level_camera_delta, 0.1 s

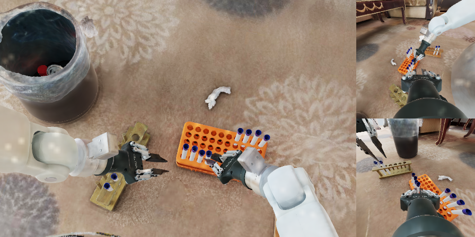R 78 1134 353, -53 72 45, 65 1 76, 12. L -32 1007 293, 70 71 12, 16 1 -99, 24. Camera 1212, 0 92 38, 100 0 0

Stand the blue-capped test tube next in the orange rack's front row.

R500507500500500500488 L500500500500500500501
